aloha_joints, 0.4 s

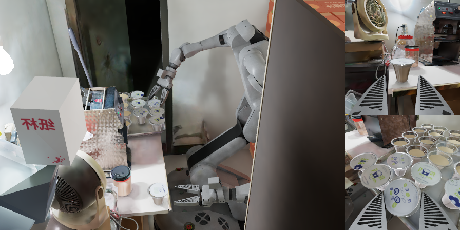R joints -113 -63 25 -107 35 -23 41, 426 -352 83, 50 47 -72, 68 -73 0, 93. L joints 109 26 -9 -70 -38 -45 -33, 375 415 51, 98 -18 -11, -18 -98 0, 82. Camera 521 1568 1298, -9 -82 -56, -99 11 0
[1.906, 0.455, -0.156, -1.225, -0.667, -0.793, -0.570, 0.68, -1.973, -1.103, 0.440, -1.875, 0.618, -0.407, 0.719, 0.77]

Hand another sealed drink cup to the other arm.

[1.906, 0.454, -0.157, -1.225, -0.668, -0.793, -0.571, 0.69, -1.981, -1.104, 0.462, -1.884, 0.630, -0.423, 0.723, 0.75]
